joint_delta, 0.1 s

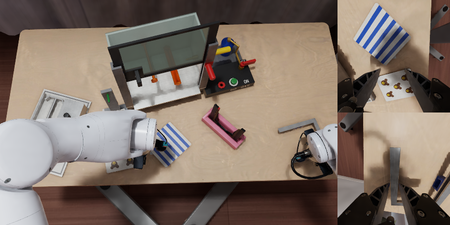R joints -41 -12 10 -93 -22 10 61, 332 -470 18, 6 -25 -97, 97 23 0, 21. L joints -17 -77 56 -97 -68 33 -20, 379 83 39, 7 1 -100, -99 16 -6, 59. Camera 174 7 990, 32 -2 -95, -5 -100 0

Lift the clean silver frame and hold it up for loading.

R500500500500501500498479 L467472560503636399448508
